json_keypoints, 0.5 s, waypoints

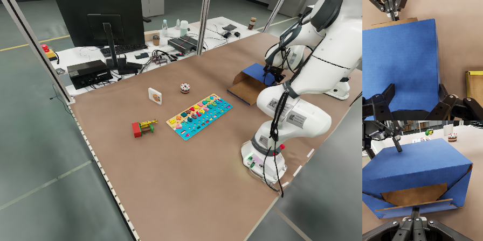R 367 -170 65, -5 86 -51, 99 -2 -14, 0. L 287 -3 120, 20 -27 -94, -98 -1 -21, 81. Camera -58 1153 752, 48 -46 -75, -63 -77 8
{"right": {"points": [372.4, -273.2, 125.4, 356.7, -169.6, 66.1, 376.5, -170.1, 63.4]}, "left": {"points": [262.3, 29.3, 232.9, 237.6, -3.6, 109.4, 335.8, -3.0, 130.5]}}

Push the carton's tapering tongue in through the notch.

{"right": {"points": [370.9, -241.0, 121.1, 355.3, -133.0, 70.3, 375.0, -133.4, 67.3]}, "left": {"points": [261.1, 30.9, 228.3, 235.9, -1.1, 104.8, 334.0, -0.7, 125.3]}}
